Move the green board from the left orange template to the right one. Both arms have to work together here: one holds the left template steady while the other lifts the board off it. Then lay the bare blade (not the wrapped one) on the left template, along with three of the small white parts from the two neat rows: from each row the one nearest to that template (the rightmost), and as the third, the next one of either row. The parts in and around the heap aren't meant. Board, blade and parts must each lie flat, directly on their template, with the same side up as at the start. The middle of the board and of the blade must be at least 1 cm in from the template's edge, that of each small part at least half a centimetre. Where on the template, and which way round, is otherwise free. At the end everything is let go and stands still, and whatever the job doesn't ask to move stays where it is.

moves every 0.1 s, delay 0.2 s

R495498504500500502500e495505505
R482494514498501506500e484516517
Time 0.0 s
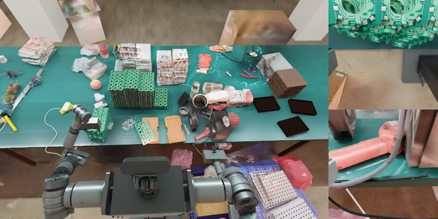C557 R591810376497541591600502503080e605780228 L377791388499600501600501505080e354769336

R466485525498501512500e469527532
R454473533499501515500e460531543
R451468533498500516500e458529549
R456465528500499514500e463522545
R473475518501500508500e476512529
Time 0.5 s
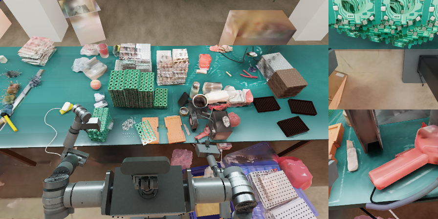C557 R572803386488546588597523501080e592790240 L377791388499600501600501504080e354769336

R490490507e491504512
R499498502
R502501500
R502501500
R502502500
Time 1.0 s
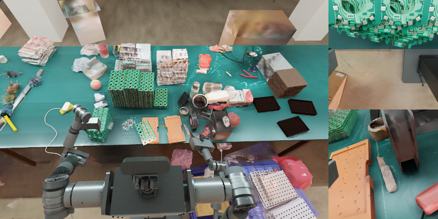C557 R564796390484544588595531502080e583795251 L377791388499600501600501504080e354769336

R502502500
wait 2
R497502502499499500500e501501504
R486508509498495500500e501505513
R472514519498491500500e499508526
R458518526497486500500e498511538
R444519532496482499500e497512550
R434517536497478497500e496510561
R426514536498474496500e496506568
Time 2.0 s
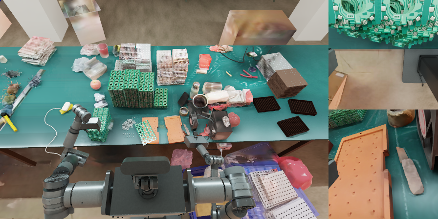C557 R546805399468550580594530519080e582798266 L377791388499600501600501504080e354769336

R423511534498472494500e496501574
R425506531500470492500e496494579
R430501528501470491500e496487580
R440500525501470489500e496480580
R451496522502471488500e497473578
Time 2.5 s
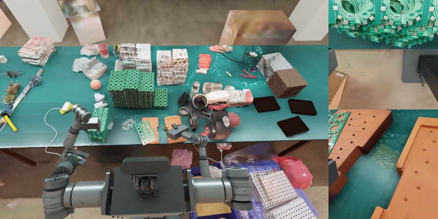C557 R505813412438559551573520565080e578797303 L377791388499600501600501504080e354769336

R464493521502473487500e497468572
R477492520503476487500e497464565
R487490519503480489500e498464555
R495490517502483490500e498465546
R500489516501487492500e498469537
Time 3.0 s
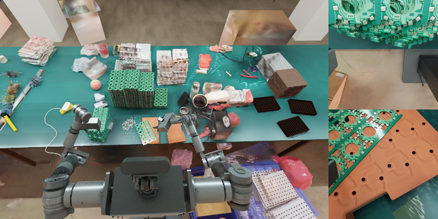C557 R488813419434572523539505592080e575784335 L377791388499600501600501504080e354769336

R502490513501491494500e498476527
R502493508501495496500e499485515
R501496504e500494506
hold
hold
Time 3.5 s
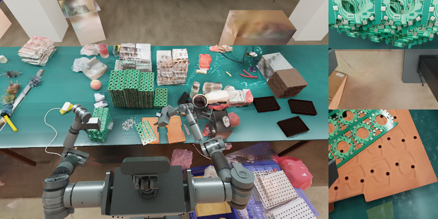C557 R487809424440579513521500598080e574772350 L377791388499600501600501504080e354769336

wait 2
L511500505502504499500e500498502
L539499515506513496500e501494507
L569497519509522492500e503490512
L585496512510526490500e504488514
L579497501508524491500e504489513
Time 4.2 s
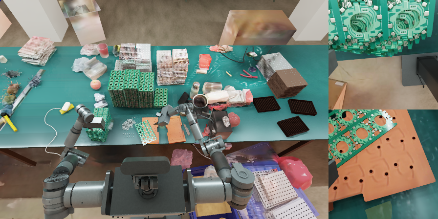C557 R487809424440579513521500598080e574772350 L389791393504600507600496492080e355767338

L551499495504516494500e503493508
L519500497501506498500e501497503
L503500500
hold
hold
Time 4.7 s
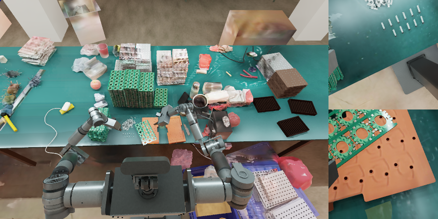C557 R487809424440579513521500598080e574772350 L416790395518597513592488463080e356764342

hold
L505502501501501499500e501502499
L518509504503506497500e504506497
L533518507505512494500e508512494
L546525509507516491500e512517491
L555529509509519490500e515520488
L560531507511520490500e517521486
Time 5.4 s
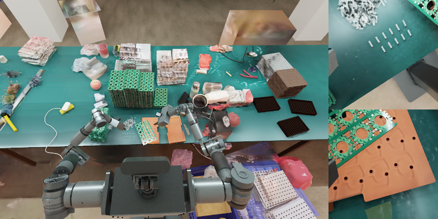C557 R487809424440579513521500598080e574772350 L430795400530593519583484446080e359767340

L561530505513520490500e517522485
L559528503515519491500e517521484
L554524500515517493500e516519484
L545519497513515494500e514516486
L534513496510511495500e511512489
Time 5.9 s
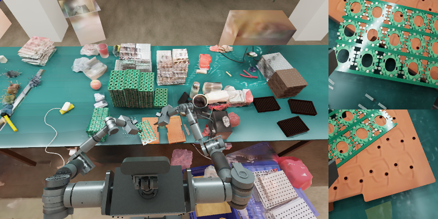C557 R487809424440579513521500598080e574772350 L461808406553580528554494416080e367777334

L519508497505506497500e507507493
L507504498e503503497
hold
hold
hold
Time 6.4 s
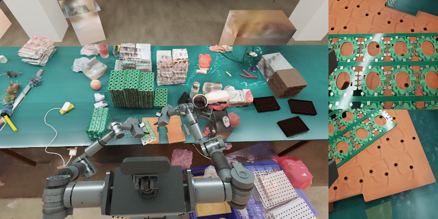C557 R487809424440579513521500598080e574772350 L471812405560574530544500410080e371781330

hold
R498505501500500500460 L500501499500500500482
R496509501500500500460 L499503499500500500482
R495509501500500500479 L499503500500500500494
R496508501500500500495 L499503500
R496507501 L499503499
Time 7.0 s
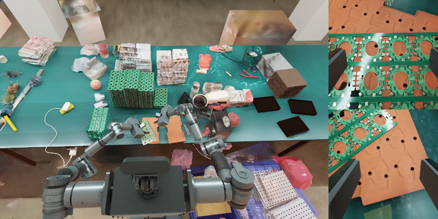C557 R486811425440579513521500598043e573772350 L471813405560574529544500410063e371782330

R497506501 L499502499
R498506500500500500460 L499502500500500500480
R500506500500500500460 L499503500500500500480
R500505500500500500479 L499504499500500501494
R500505499e495503496 L499503499
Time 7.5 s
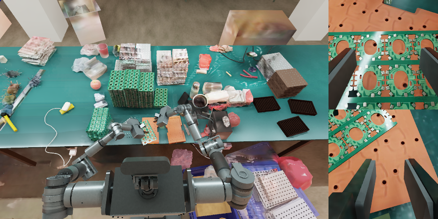C557 R485814426440579513521499598010e572772350 L471814405560574529544500410047e371782329

R500505499e494503496 L500502499
R499504499 L500502499e502504495
R500503500 L500502500
R500502500 L500502500500500499480
R500503500 L499503499500500500480
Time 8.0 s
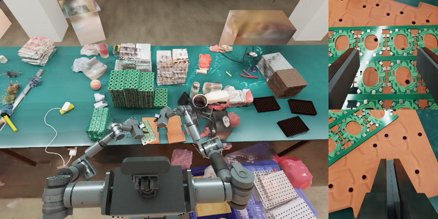C557 R485817425440579513521499598000e571773348 L471815404560575530544500410044e371783328

R500503500 L499503499500500500494
R500503499 L499503499
R500502499 L499503499
R500502500 L499503500
hold
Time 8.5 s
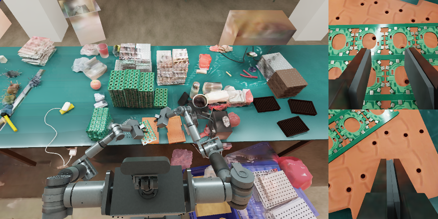C557 R485818425440579513521499598000e571773348 L471816404560574530544500410025e371783327

R500502500 L499501500
R499502500 L500502500
R500503500 L500502500
R500503500 L500502500
hold
